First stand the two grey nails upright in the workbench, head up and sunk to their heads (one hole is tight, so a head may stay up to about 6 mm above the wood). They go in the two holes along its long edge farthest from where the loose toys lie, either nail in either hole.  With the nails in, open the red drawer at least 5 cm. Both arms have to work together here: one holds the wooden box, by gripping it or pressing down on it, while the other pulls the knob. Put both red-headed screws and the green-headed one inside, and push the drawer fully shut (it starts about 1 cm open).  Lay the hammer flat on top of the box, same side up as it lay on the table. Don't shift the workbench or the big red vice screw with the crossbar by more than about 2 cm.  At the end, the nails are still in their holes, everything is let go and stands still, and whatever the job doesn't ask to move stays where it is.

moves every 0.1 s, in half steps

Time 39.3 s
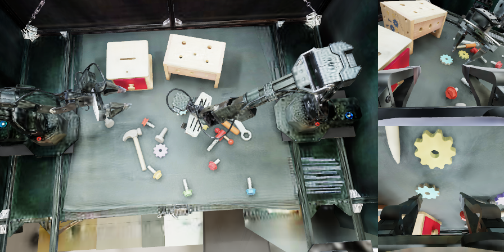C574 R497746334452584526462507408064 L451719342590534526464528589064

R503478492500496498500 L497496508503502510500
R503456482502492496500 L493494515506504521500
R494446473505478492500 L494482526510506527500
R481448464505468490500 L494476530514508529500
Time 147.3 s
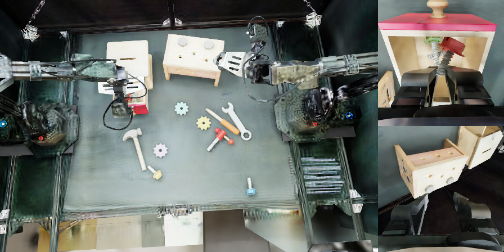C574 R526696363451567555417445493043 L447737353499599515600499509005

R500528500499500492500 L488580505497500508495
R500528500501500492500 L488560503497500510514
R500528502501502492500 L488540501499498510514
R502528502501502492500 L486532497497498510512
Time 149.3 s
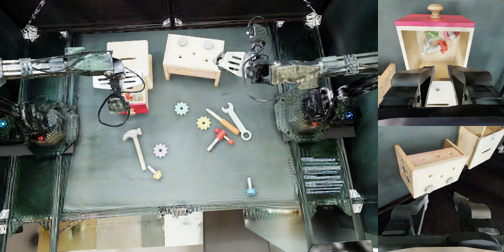C574 R525696363451567555417445493043 L446725352495599514599503511019

R500528502499502492500 L502510496
R500528500499502492500 L502510496
R500528500501500492500 L502510496
R500528500501500492500 L502510496
R500528502501502492500 L502510496
R500528502499502492500 L500496474506492496500
R500530500499500490500 L496480454515480491500
R500528502499500492500 L490476441519474485500
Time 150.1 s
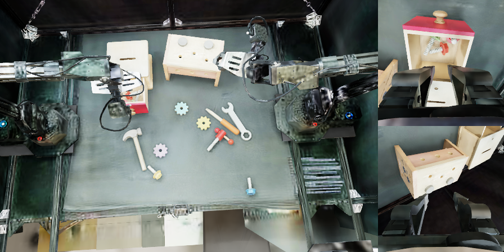C574 R525696363451567555417445493043 L446721348499598519598497520019

R500528500501500492500 L486480441519472485500
R500528502501502492500 L486486449517470483494
R502528502501502492500 L488488451515470481494
R502530502501502490500 L487498457515470483494
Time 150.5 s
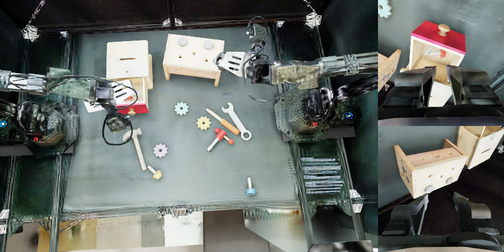C574 R525696363450567555417445493043 L445717339508595530590481539014

R502528502499502490500 L489504461515470483500
R500530502499500490500 L490514467515468485500
R500528500499500492500 L490522471515468487500
R498526502501500492500 L492532479517468487500
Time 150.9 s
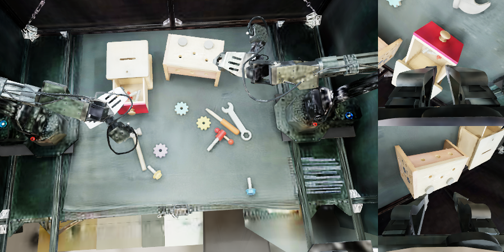C574 R526696363451568555417445493043 L444717333512591539576466555012

R500528502501502492500 L491540483519466489500
R500528502501502492500 L493548487521466492495
R500528502501502492500 L493550489521468492495
R500528502501502492500 L494556496525470492500
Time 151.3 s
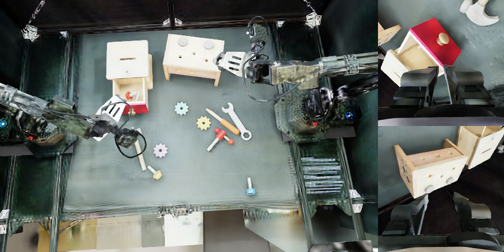C574 R525696363451567555417445493043 L443723330511586551558453567006

R500530502499502492500 L494558498525468490500
R500530500499500490500 L494560500527470488500
R500530502499500490500 L492560499529474486500
R500528500501500492500 L492558503529476486494
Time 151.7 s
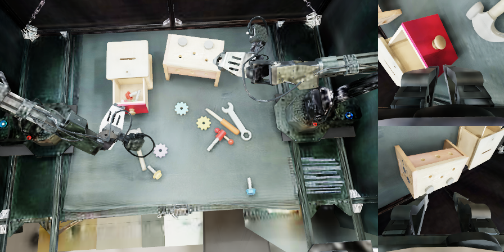C574 R525696363451567555417445493043 L443731330508577564537438569003

R500528502501502492500 L491556507529476484494
R500526502501502492500 L492556523523486490500
R502528502501502490500 L491558535516498497500
R500528502499500492500 L487540559510502503500
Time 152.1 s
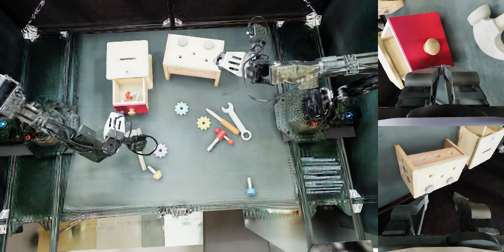C574 R526696363451567555417445493043 L442739333509569572527429565000

R500528500499500492500 L486522579506502502500
R500528502501502492500 L485512591506498504500
R500528502501502492500 L485506593
R502528502501502492500 L485504589
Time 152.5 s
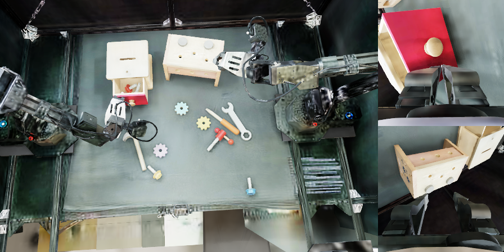C574 R525696363451567555417445493043 L441740346509569572526429565000

R500528502501500492500 L484504579
R500528500499500492500 L485504561
R502530500499502490500 L488506551
R502530500499502490500 L487508543
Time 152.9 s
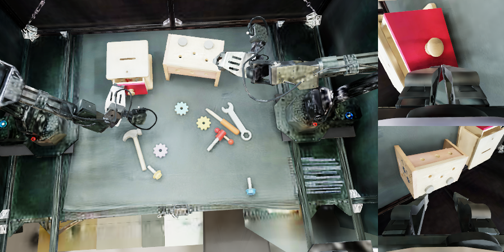C574 R526696363451567555417445493043 L440740356509568572526428565000

R500528502501500490500 L487506539
R500528502501500492500 L487506533
R500528502501500492500 L488506527
R500528502501500492500 L489506519
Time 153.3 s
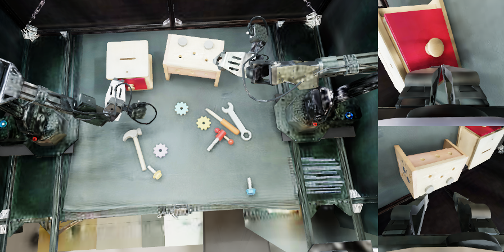C574 R525696363451567555417445493043 L440740361509568572526428565000

R500528502501502492500 L489508517
R500528502501502492500 L489508519502502504500
R502530502501502490500 L490506521
R502530500499500490500 L488508523
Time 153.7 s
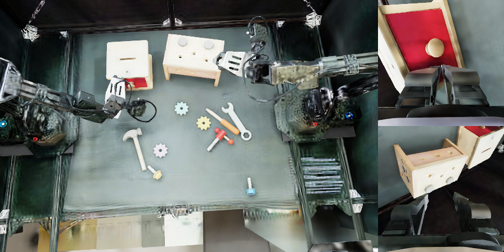C574 R526696363451567555417445493043 L440740363510569572526428565000

R500530500499500490500 L487508517
R500530500499500490500 L489506511
R500528502501500492500 L487508509502500506500
R498526502501500492500 L487508509502498506500
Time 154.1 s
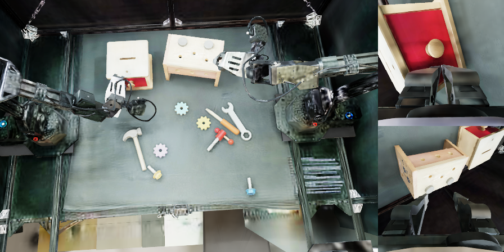C574 R525696363451567555417445493043 L440740364511569572527428564000

R500528502501502492500 L487506509502498506500
R500528502501502492500 L487508509
R502528502501502492500 L487508509
R500530502499500490500 L489506509
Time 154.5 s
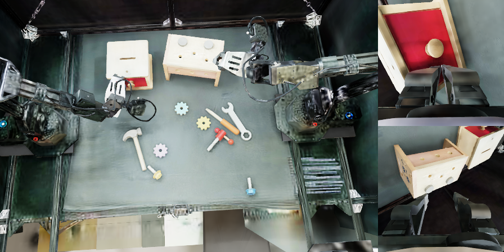C574 R525696363451567555417445493043 L440740364510569572528429564000

R500530500499500490500 L487506509
R500528502501502492500 L487508509
R500528502501502492500 L489506509
R500528502501502492500 L489506509
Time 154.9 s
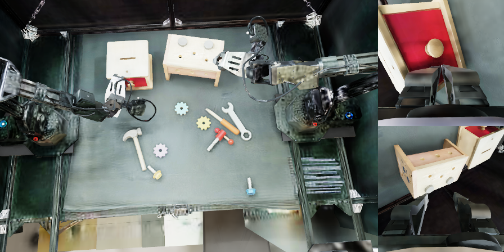C574 R525696363451567555417445493043 L440740364510569572528429564000

R500530502499500490500 L489506509
R500530502501500490500 L487508509
R500528500501500492500 L491502481502500504514
R500528500501502492500 L494496451500502506507
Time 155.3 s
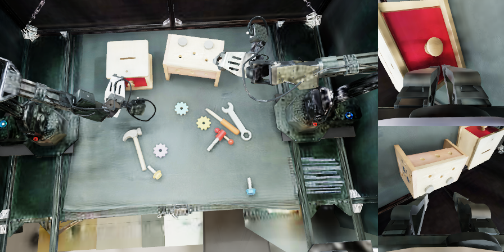C574 R525696363451567555417445492043 L439740363509569572527429565005

R500528502499502492500 L501492434491514511506
R502530502499502490500 L509492431481526517500
R500530500499500490500 L511496439477532518505
R500528500501500492500 L512498443475532518505
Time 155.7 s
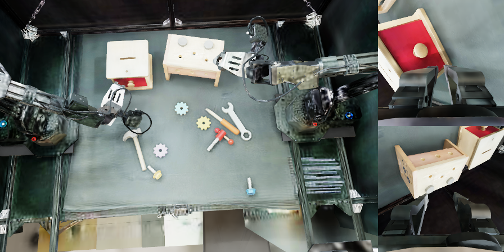C574 R526696363451567555417445493043 L439739352511577563545440566009

R498528500501500492500 L514500445473532518508
R500528502501500492500 L514500445473534518506
R500528502499500492500 L516500445473532516507
R500528502499502492500 L514498445473532516505
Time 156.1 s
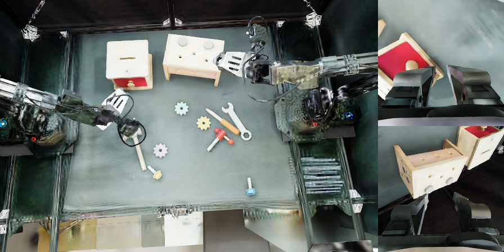C574 R525696363450567555417445492043 L441739342512588546565458563017

R500528500501502492500 L514498447473532518507
R500526502501502492500 L514500449473530518505
R502530502501502490500 L512500449473530518507
R500530502501500490500 L512498449473530518505
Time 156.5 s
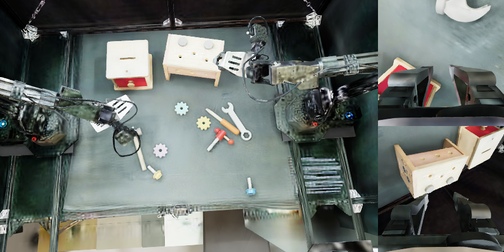C574 R526696363451567555417445493043 L443738333510595528581476553025

R500528502499500492500 L509500467483518511500
R500530500499500492500 L508500469485516511505
R500528500501502492500 L508504469483518513505
R502530502501502490500 L508502469483518515500
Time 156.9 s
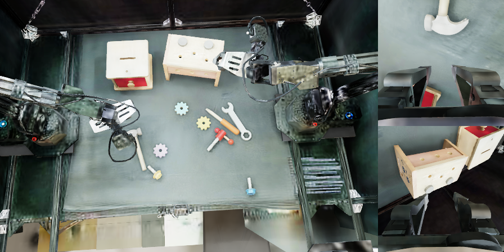C574 R525696363451567555417445493043 L443737327506598517588487545030

R502528504501502490500 L506504480489510509500
R500530500499500490500 L505506482491508507505
R500530500499500490500 L505506482491510507505
R500528502501500492500 L506506480491512509500
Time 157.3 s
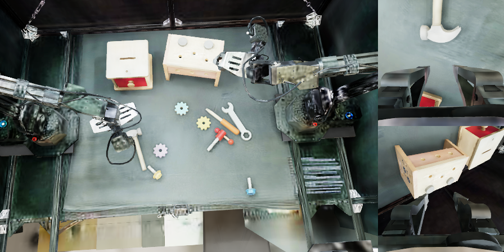C574 R526696363451567555417445493043 L444737324503599511592493539034

R500528502501500492500 L506504480489512509500
R500528502501500492500 L506506480489512509500
R500528502501502492500 L505506484491508509500
R500528502501502492500 L505506490496504506500
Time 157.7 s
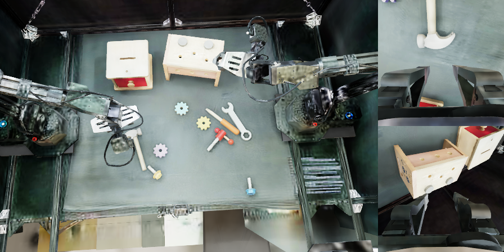C574 R525696363450567555417445493043 L444737321499600506594499534035

R502530502499502490500 L504506496
R500528500499500490500 L504506498
R500530502499500490500 L502506498
R500528502501502492500 L502508498
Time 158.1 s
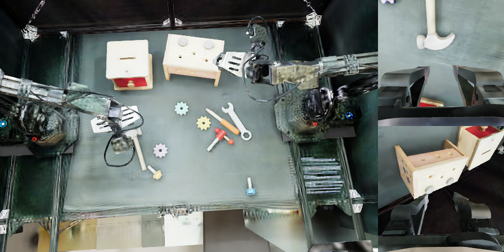C574 R526696363451568555417445493043 L444736321499600506594499534035

R500528502501502492500 L502506498
R500528502501502492500 L502508498
R500528502501500490500 L502506498
R500528502501500490500 L502508498
R500528502501502492500 L502506498
R500528502499502492500 L502506498
R500530500499500492500 L502506498
R500530502499502492500 L502506498
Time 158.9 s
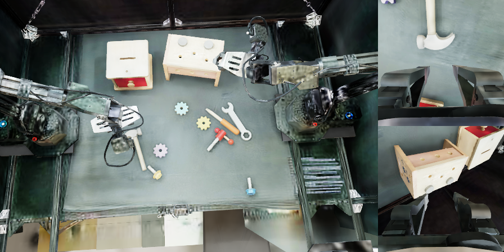C574 R525696363450567555417445493043 L444737321499600506594499533035

R500528502501500492500 L502506498
R502528502501500490500 L502506498
R502528502501500490500 L502504498
R502528502501502490500
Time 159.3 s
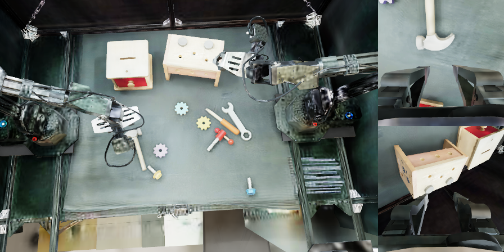C574 R525696363451567555417445492043 L444737321498600506594500533035

R502530502499502490500
R500528500501500492500
R500528502499502492500
R500528502501500492500
R500528502501502492500 L518510475496500500500
R500528500501502492500 L532522452494500500500
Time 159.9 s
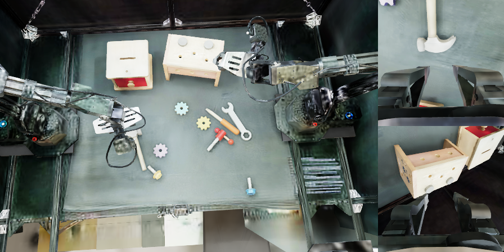C574 R526696363451567555417445493043 L446738319497600504594501534035

R500530502499502492500 L536524447494500498500
R500530500499500490500 L536530443492502497500
R500530500499500490500 L537538441490500497500
R500528500501500490500 L527528456494500498500
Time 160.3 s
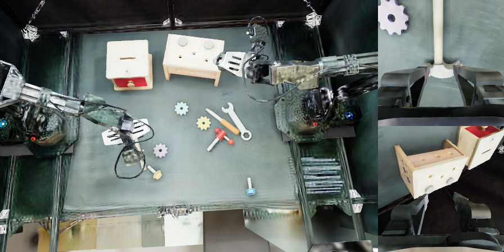C574 R526696363451568555417445493043 L452744310498600500594501534035

R500528502501500492500 L514536471
R500528502501500492500 L507548483
R500528502501502492500 L499548490
R500528502501502492500 L488542495500500504500
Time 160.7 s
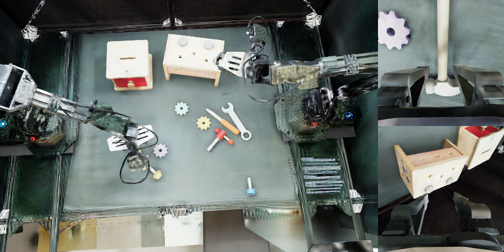C574 R525696363451567555417445493043 L455751308500600499594500534035

R500528502501502492500 L484528499
R500530500499500490500 L484520499
R500530500499500490500 L484512499500500504465
R500530500499500490500 L488506501502500502465
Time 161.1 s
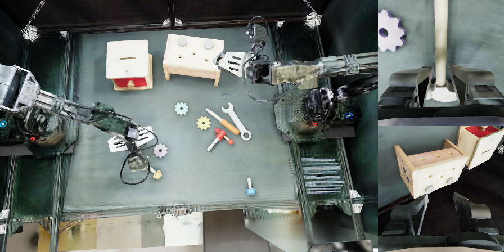C574 R526696363451567555417445493043 L454753307499600499594501534019

R500528502501502492500 L490504499500500502478
R500526502501502492500 L488504499500502502486
R500528502501502492500 L488504501500500502486
R500528502501500492500 L488504499502500502486
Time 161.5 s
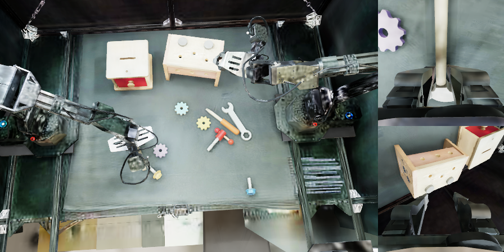C574 R526696363451567555417445493043 L454753307499600499594501534015

R500528500501500492500 L492470503
R500530500499500490500 L495438508500502500490
R500528500499502492500 L498406522
R500528502501502492500 L503390536
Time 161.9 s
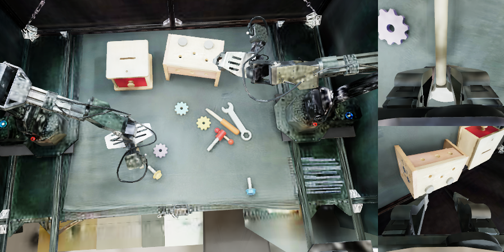C574 R526696363451567555417445493043 L453744309497600499595503533015

R500528502501502492500 L500424530
R500528502501500490500 L501460516
R500528500499500490500 L500486502
R500530500499500490500 L500488500
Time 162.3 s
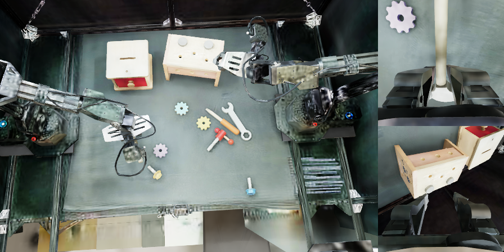C574 R526696363451567555417445493043 L453738312497600499594503533015

R500528502501502492500 L502488500
R500528502501502492500 L502490500
R500526502501500492500 L502490500
R500530500501500490500 L502490500
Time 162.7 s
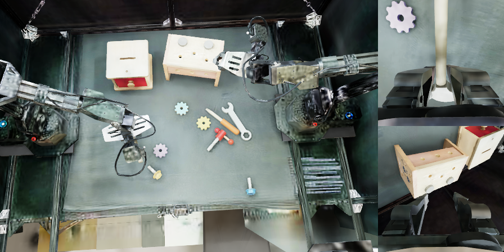C574 R526696363451567555417445493043 L453738312497600499594503533015

R500528502501500492500 L502490498
R500530500499500492500 L502490498
R500528500499502492500 L502492500
R502528502501502490500 L502490500
R502530502501502490500 L502490498
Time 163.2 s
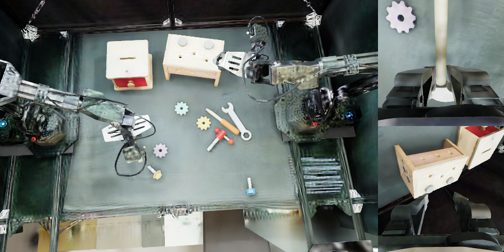C574 R526696363451567555417445493043 L453738312498600499594503533015

R500528502501500492500 L500492500
R498528500501500492500 L502490500
R498528500499500492500 L502490500
R500530500499502490500 L500492500
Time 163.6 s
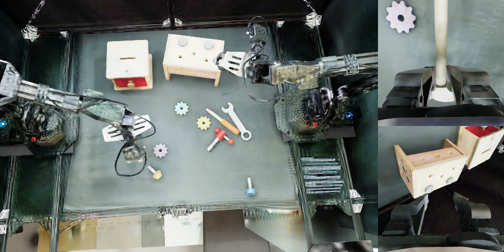C574 R526696363451567555417445493043 L453738312498600499594503533015

R500530502499500490500 L502490500
R500528502501500492500 L502490500
R500526500501500492500 L500492500
R500526502501502492500 L502490500
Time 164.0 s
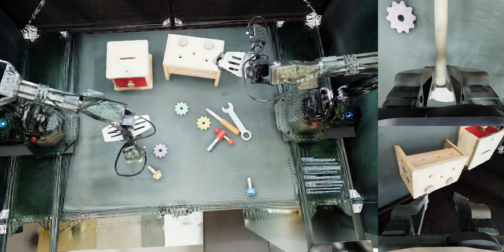C574 R525696363451567555417445492043 L453738312498600499594503533015

R502528502499502492500 L502492500
R500528502501502492500 L500492500
R500528502501502492500 L500492500
R500528502501502492500 L497468534500516494490
R500530500499500490500 L495446570503532490490
R500530500499500490500 L491442590503532492490
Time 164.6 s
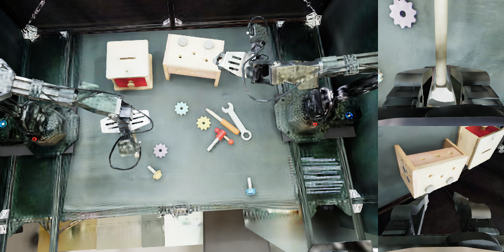C574 R526696363451567555417445493043 L453733319500600499598500520015

R500530500499500492500 L489450589502526494490
R500526500501500492500 L490456577502524496490
R500528502501502492500 L490458573504524496490
R502528502501502492500 L492460576504524496490
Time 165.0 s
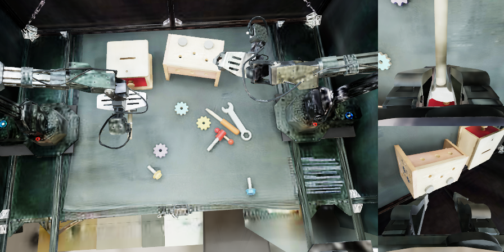C574 R525696363451567555417445493043 L451726332502600500600498503015

R500528502501502492500 L492462576504524496490
R500528502501502492500 L490464579504524498490
R500528500499500490500 L490464579504524498490
R502530500499500490500 L490466579504524500490
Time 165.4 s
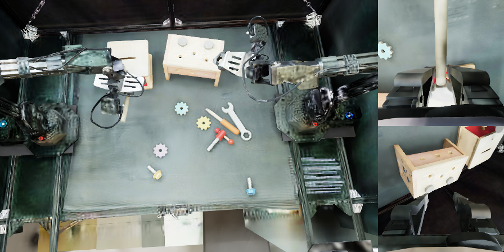C574 R526696363451567555417445493043 L450721346503600501599498486015

R500530500499500490500 L490468579504524500490
R500528502501502492500 L490472579504524500490
R500528502501502492500 L490476579502524502490
R500526502501502492500 L488476579502526502490
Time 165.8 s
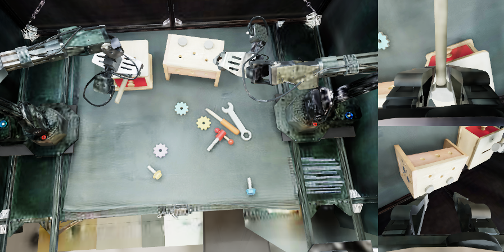C574 R526696363451567555417445493043 L449716360503600502595498469015

R500530500499500490500 L488478581502528502490
R500530502499500490500 L490478575502526502490
R500528502499500492500 L490484577502526504490
R498528500501500492500 L488490577500528506490
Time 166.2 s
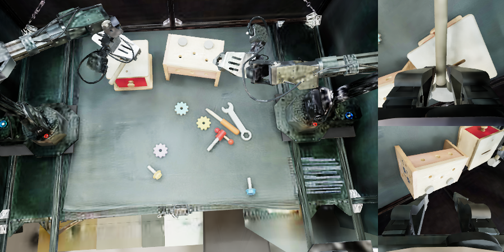C574 R525696362451568555417445492043 L448713373502600502587499451015

R500528502501502492500 L489492565500524504490
R502528502501502492500 L490510553500518504490
R502528502501502490500 L495526544500516504490
R502528502501502492500 L494544528498510504490
